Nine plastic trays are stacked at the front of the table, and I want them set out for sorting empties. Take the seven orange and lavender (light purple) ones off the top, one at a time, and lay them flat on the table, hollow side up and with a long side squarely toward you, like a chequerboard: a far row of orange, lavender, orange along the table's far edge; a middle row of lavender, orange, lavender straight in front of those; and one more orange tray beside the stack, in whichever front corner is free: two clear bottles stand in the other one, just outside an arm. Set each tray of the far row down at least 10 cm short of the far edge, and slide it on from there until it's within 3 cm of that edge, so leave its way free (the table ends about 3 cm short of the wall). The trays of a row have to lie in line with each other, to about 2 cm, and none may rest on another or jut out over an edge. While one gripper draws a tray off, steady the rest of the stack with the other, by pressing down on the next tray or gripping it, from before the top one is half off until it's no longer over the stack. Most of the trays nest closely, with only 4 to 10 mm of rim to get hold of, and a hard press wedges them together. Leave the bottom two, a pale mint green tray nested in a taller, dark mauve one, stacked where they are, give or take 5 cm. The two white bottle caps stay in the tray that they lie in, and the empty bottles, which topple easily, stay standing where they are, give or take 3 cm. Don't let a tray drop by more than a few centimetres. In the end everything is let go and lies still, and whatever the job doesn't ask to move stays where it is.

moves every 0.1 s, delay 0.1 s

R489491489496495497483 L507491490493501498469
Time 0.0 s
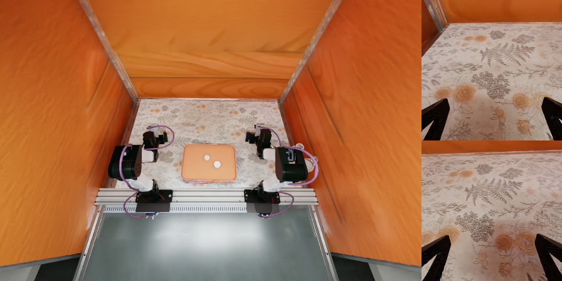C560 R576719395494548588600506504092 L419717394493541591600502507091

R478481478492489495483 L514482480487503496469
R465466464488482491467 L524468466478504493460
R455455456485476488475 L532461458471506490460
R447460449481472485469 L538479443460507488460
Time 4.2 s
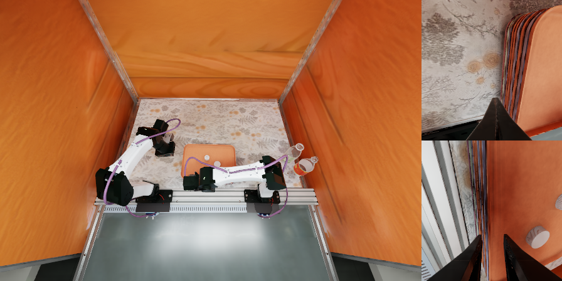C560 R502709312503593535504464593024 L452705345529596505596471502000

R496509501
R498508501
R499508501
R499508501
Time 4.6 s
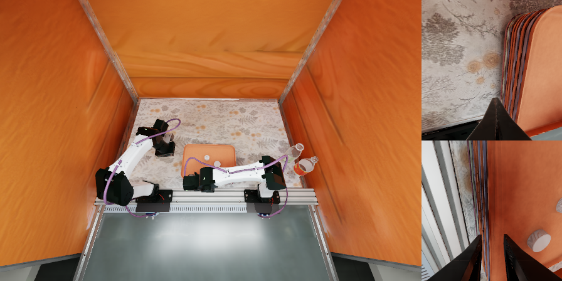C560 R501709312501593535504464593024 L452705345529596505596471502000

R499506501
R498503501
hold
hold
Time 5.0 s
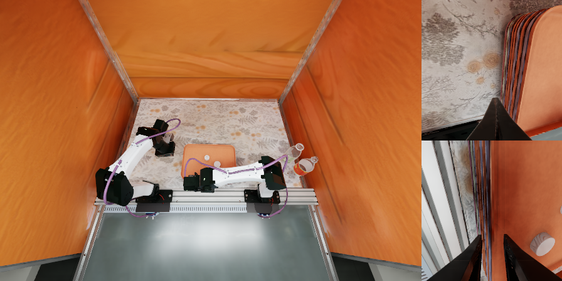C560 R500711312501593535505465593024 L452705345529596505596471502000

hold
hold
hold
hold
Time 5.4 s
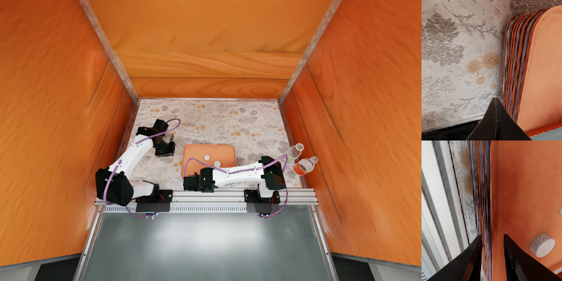C560 R500711312500593535504465593024 L452705345529596505596471502000

hold
R501500500500500500477
R501500500500501500477
R501499500500501500493
hold
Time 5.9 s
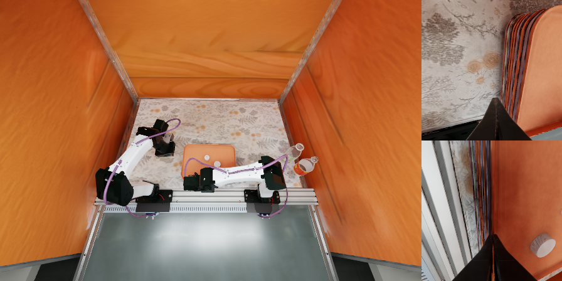C560 R500711312501594535504465593002 L452705345529596505596471502000

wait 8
R500491500502500500499
R500483500504500499499
R500476501505500499499
R500471501507500500499
R515477504505500500499
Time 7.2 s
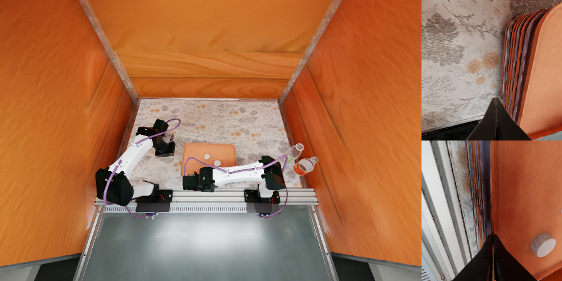C560 R500708313501593537505463593002 L452705345529596505596471502000

R530484505503499499499
R547486508 L514503498
R558484511500499501499 L528505496
R553483512 L545509495
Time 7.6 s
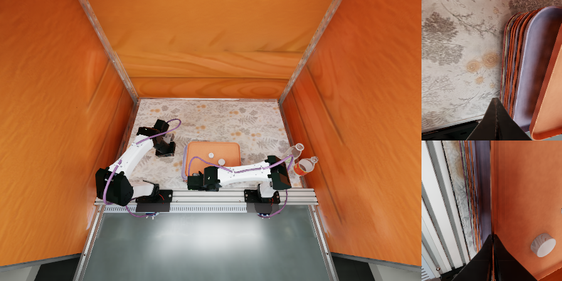C560 R511706314503592538505462592002 L456705344529596504596471500000

R545486510 L554513496
R527491504500497501499 L549522499499495500500
R514494501500496500499 L541527502500494500500
R506495500500497500499 L525530504501493500500
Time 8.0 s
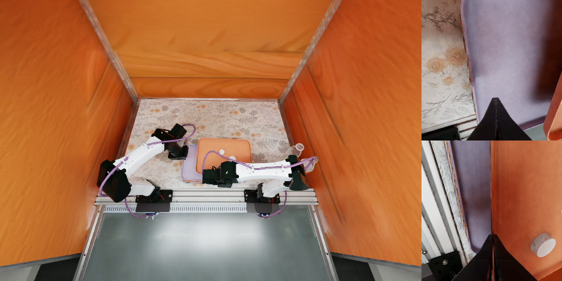C560 R521704317503592538507462592002 L473709341530595502595470497000

R504495500500497501499 L515533502501494501500
R504495500 L507527501501495501500
R504495500 L504521501501497501500
R503495500 L502514501
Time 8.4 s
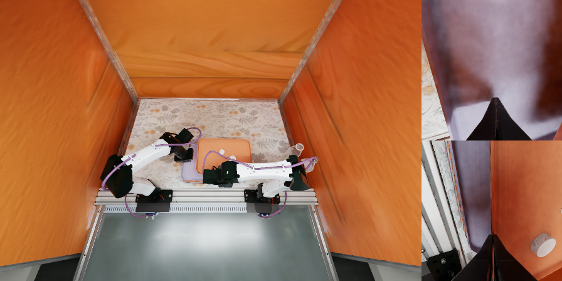C560 R522703317502592538505462592002 L476715340530595504595470500000

R502496500 L501511501
R502499499 L500510500
L499510498
L498510498
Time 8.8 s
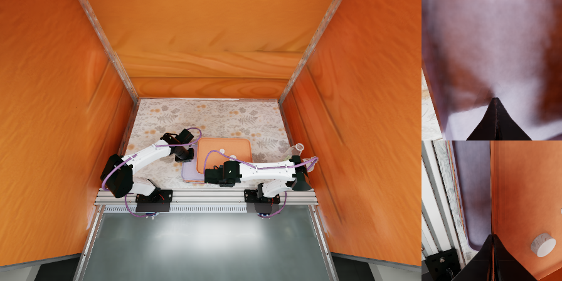C560 R522702317501592538505462592002 L477715341531595505595469501000

L498510498
L498509498
L499507498
L498507498
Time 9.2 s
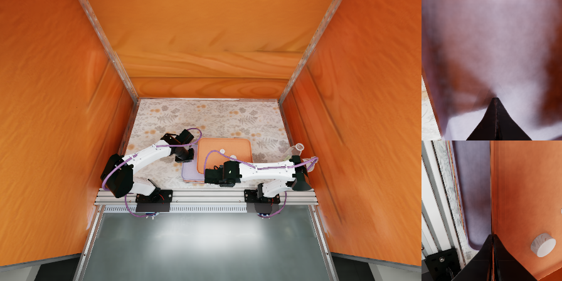C560 R523702317501592538504462592002 L477716341530595505595469501000

R504499507 L498507498
R509499515 L498506498
R516499528 L498506498
R519499536 L498506498
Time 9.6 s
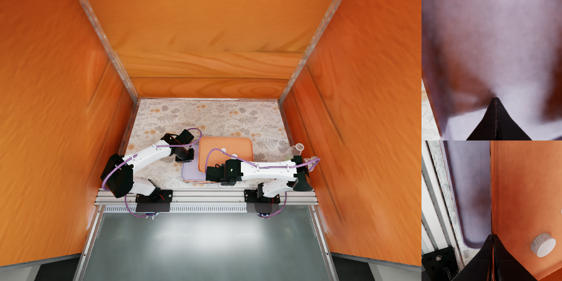C560 R527702321503592538506462592002 L477716341530595505595469501000

R520499543499497501499 L498506498
R517499546499494502499 L498506498
R515499549499492504499 L498506498
R513499552500491505499 L498506498
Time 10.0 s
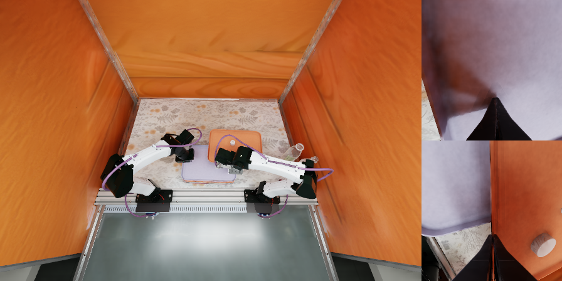C560 R540702336508593535509464593002 L477716341530595505595469501000

R513498557501490505499 L498506498
R513497562502489506499 L498506498
R514496569502488506499 L498506498
R514496575503488506499 L498506498
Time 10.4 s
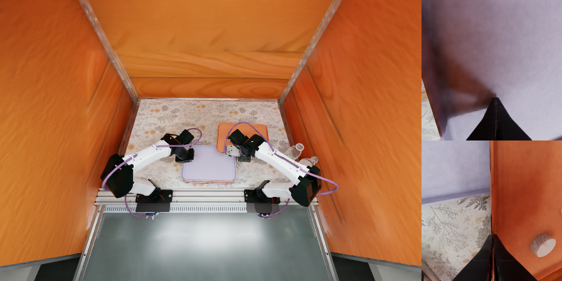C560 R551703349509594532510467594002 L477717341530595505595469501000

R514498580504488507499 L498506498
R515499583507488508499 L498506498
R519507579508488508499 L498505498
R522514576509488508499 L498505498
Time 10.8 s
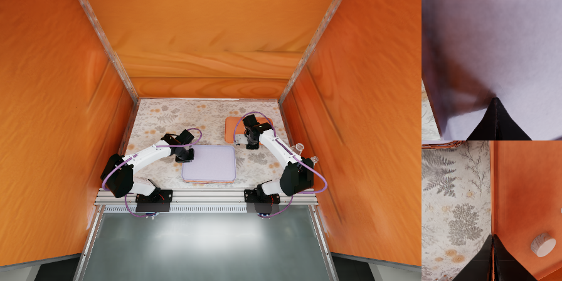C560 R566707369509596526509473596002 L477717341530595505595469501000

R523521568510489507499 L498493498
R523524564511490507499 L498481498
R521524560512491507499 L503469492500512507514
R520525557512492506499 L509458488501524511510
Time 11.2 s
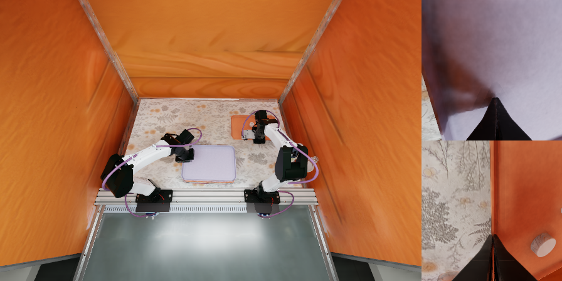C560 R579717380507597525506475597002 L478714341529595505596471499003

R517525552511493506499 L513461480502536516516
R515524549511493506499 L508471474503543521507
R508521548511494506499 L503482471506546523508
R502519548511495505499 L500487473509547523500
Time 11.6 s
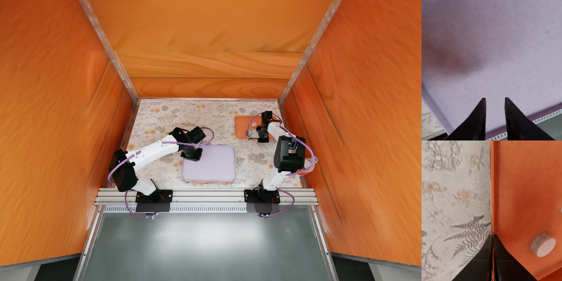C560 R586726386505597524504475597002 L487704337520598503592482466020

R497517544509495504499 L500490477513547521500
R495516539508496504499 L502491481516547519500
R495514533507497504499 L504492484517547517500
R495512528506497504499 L507491487518547516500
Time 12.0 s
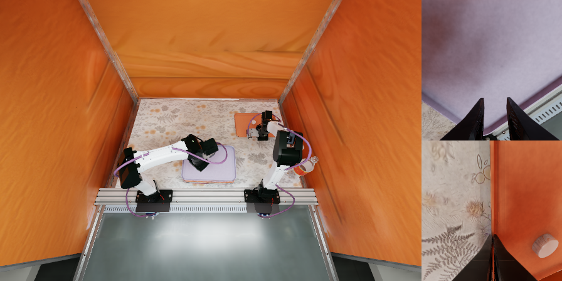C560 R587732393503596528502472596002 L491704325505599511562506422023

R495508525506498504499 L509491489519546516500
R494505522506498504499 L510490490519546515500
R494504521505498504499 L509490494517540513500
R494504521505498504499 L508489497515535511500
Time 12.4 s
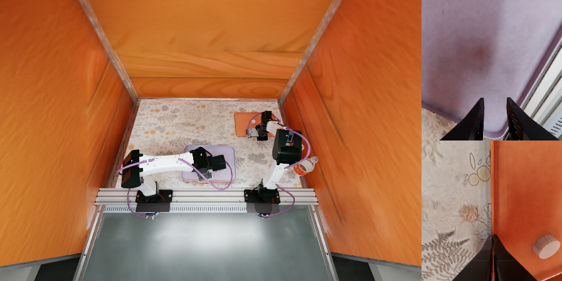C560 R587733394503596528502472596002 L495705319501596527518526405023

R494504521505498504499 L505490503511522508500
R494504520505498504499 L503491505507513505500
R494504517505498504499 L502491506505506502500
R494504512504498504499 L502491505503504501500
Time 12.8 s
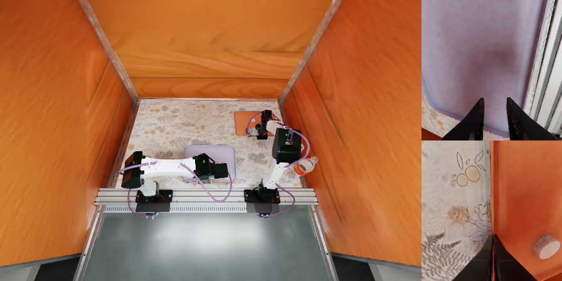C560 R587733397503595530502470595002 L496704318500594534500534406023

R494504509503498504521 L502491504503503500500
R495504507502499504521 L502491504502502500500
R497503503501499502515 L501492503
L499495502
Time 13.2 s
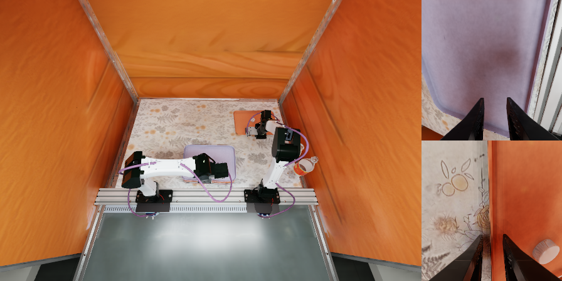C560 R586734400499595532501468595022 L497703319501593536498536407023

R501498499 L497498501
R501499497 L495500500
R502499497 L495500500
R502499497 L496500500
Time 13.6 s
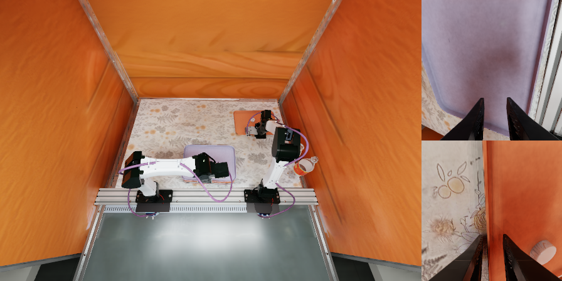C560 R585734400499594533501467594022 L497702319501593536498536407023

R501500499 L497500500
R501501501
R501501502
R501502503
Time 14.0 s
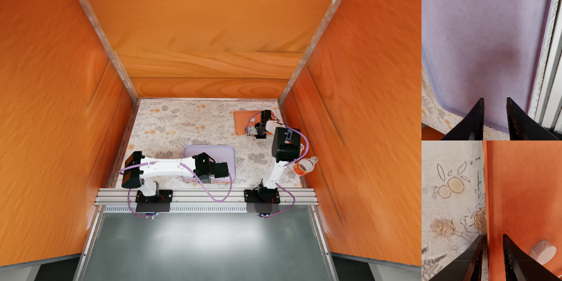C560 R585734400499594533501467594022 L496702319500593536497536407023

R501502503
R501502503
R501501502
R501501502
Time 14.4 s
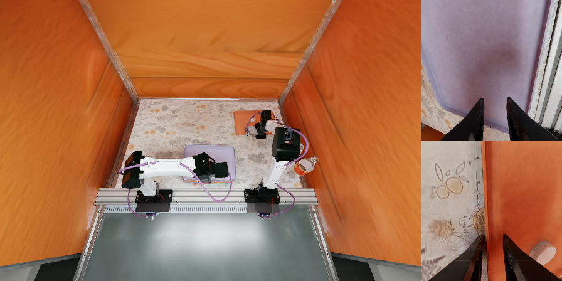C560 R585734401499594533501467594022 L496702319500593536497536407023

R501501502
R501501502
R501501501
hold
R501501499
R501501499
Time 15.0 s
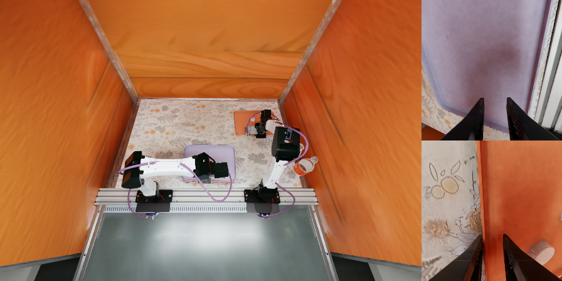C560 R585734402499594533501467594022 L496702319500593536497536407023

R501501499
R501501498
R501501498
R501501498
R500502498
R500501498
hold
R500501498
R500501498
R500501498
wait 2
R502499502 L504505493
R504497506502500500500 L507510486
R504495515 L511517476
R504495522504500501500 L515525470500498500500
R503495530504500501500 L514530477500497500500
R503495531505500501500 L511532486500496500500
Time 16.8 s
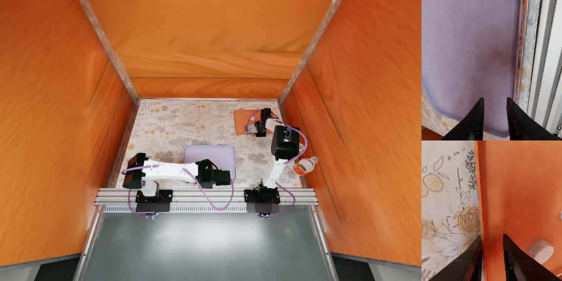C560 R586734405500594534501466594022 L499705312501593536495536407023

R502495532505500501500 L507529496500496499500
R501495531504500501500 L506526500500497499500
R500496532504500501500 L505522502
R500495532504500501500 L505520503
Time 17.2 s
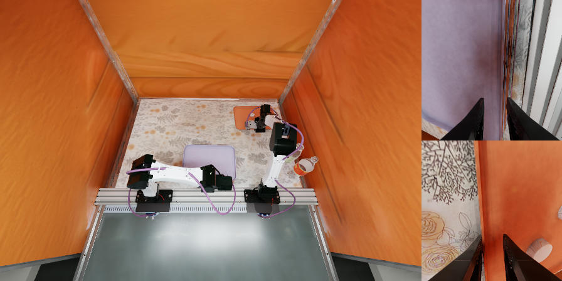C560 R587734416500593537501463593022 L500712310500593536497536407023

R499497528504500501500 L504516502
R499496526503500501500 L503514501
R498496523503500501500 L502512501
R498496521 L501511501
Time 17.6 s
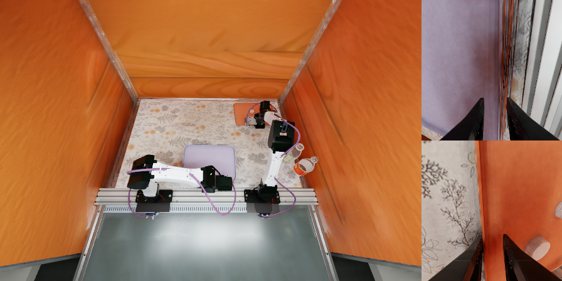C560 R588734423500592540501460592022 L501713310501593536497536407023

R499496516 L501511501
R498496514 L500511501
R498497510 L500509501
R498496507 L500506501
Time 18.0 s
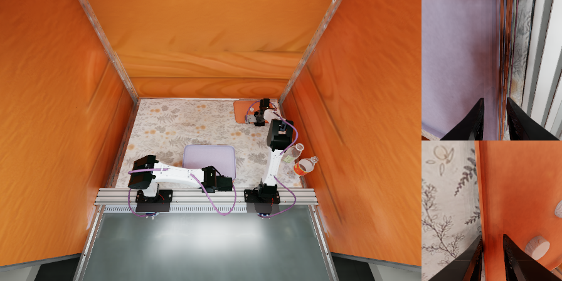C560 R588734427500592540501460592022 L501715310500593536497536407023

R497497505 L501502501
R497496504
R497496504
R497496504
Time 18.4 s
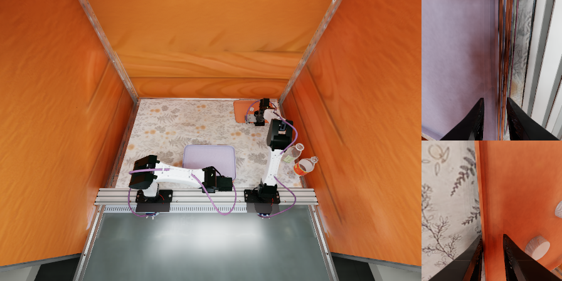C560 R588734428500592540501460592022 L502716311501593536498536407023

R497496504
R497497504
R497498503
R497499502
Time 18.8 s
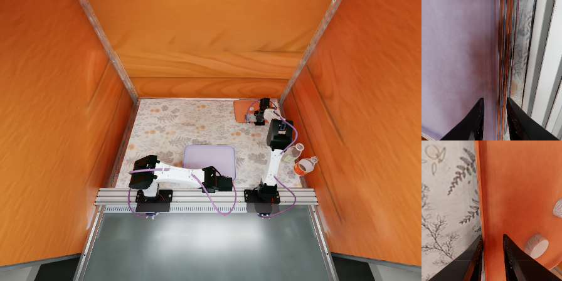C560 R588733428500591541501459591022 L502716311500593536498536407023

R497500502
R497500502
R498500502
R498500501
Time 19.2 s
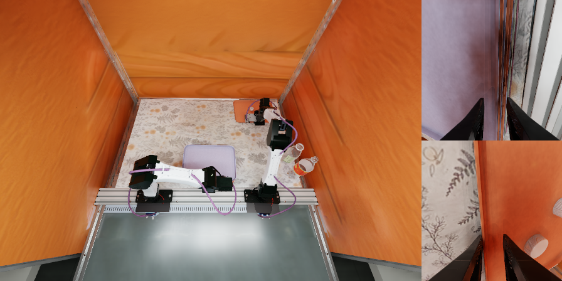C560 R588733429500591541502459591022 L502716311500593536498536407023

hold
hold
R499493498 L500500500500500500478
R499486494 L500500500500500500478
R499468491501501501500 L500500500500500500494
